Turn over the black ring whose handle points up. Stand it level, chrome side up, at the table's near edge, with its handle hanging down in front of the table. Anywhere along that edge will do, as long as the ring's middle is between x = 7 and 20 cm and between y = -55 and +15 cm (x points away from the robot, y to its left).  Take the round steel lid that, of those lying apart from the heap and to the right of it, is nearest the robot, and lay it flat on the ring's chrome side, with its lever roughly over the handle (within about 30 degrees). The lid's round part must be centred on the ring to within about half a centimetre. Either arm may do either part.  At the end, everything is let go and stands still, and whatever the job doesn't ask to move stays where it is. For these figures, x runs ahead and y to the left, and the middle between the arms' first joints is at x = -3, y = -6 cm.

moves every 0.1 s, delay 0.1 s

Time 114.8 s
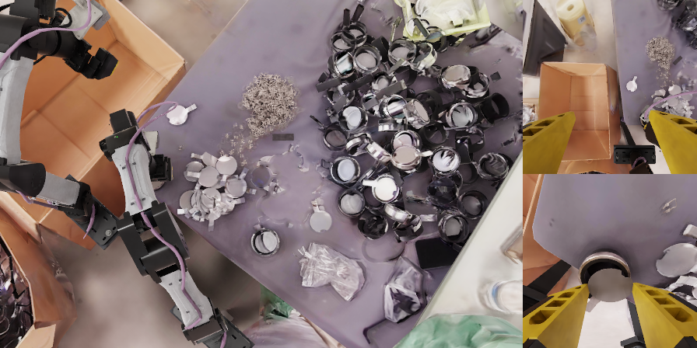C576 R432801325501600496600499507055 L415734379532588535576499435094

R494496506503500501490
R495497506503500501490
R495497505504500501490
R496496504503500501490
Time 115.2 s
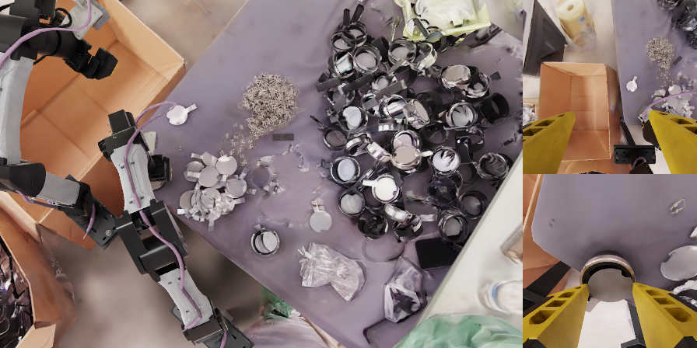C576 R431803325501600496600499508055 L415734379532588535576499435094

R496495503
R497495501
R497495500
R497495500
R497495500
R498495501
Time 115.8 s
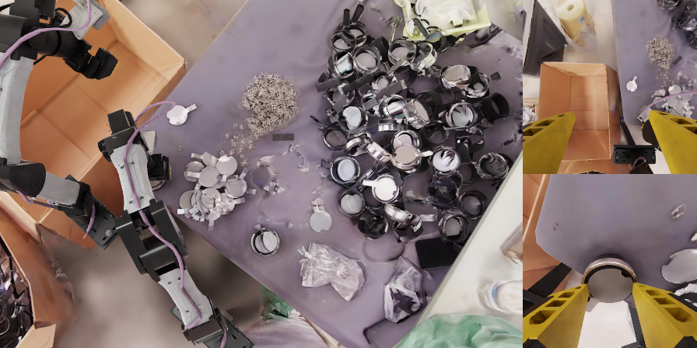C576 R431803326500600497600500508055 L415734379532588535576499435094

R499495501
R500495502
R500495502
R500495502
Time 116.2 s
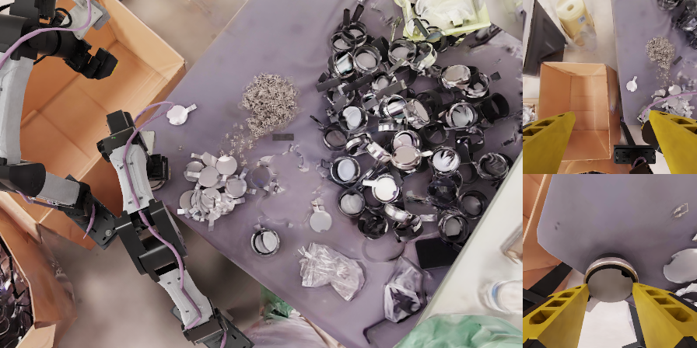C576 R430803326500600498600500508055 L415734379532588535576499435094

R500495502
R500496502
R500496502
R500496502
R500496502
R500496502
R500496502
R500496502
R500497501
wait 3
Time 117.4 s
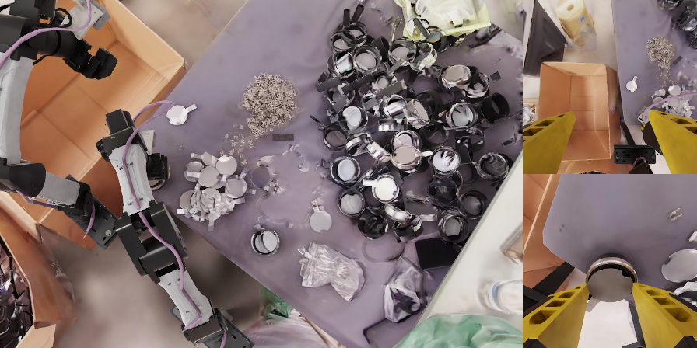C576 R430802326500600499600500508055 L415734379532588535576499435094

hold
R501504499
R502507499
R502508498
R503508497
R503508496
R503507496
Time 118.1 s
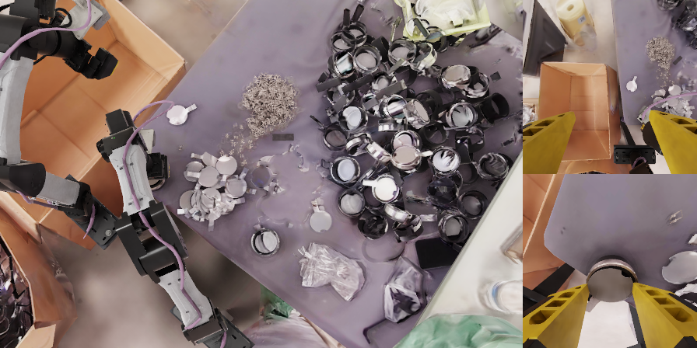C576 R430802327500600500600500508055 L415734379532588535576499435094

R503506496
R503506496
R503506496
R502503498
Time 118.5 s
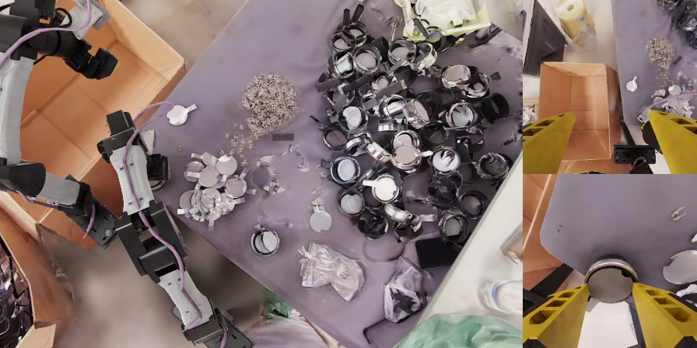C576 R430803326500600499600500508055 L415734379532588535576499435094

R501502499
hold
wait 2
R500501499500500500514
R500500499500500500512
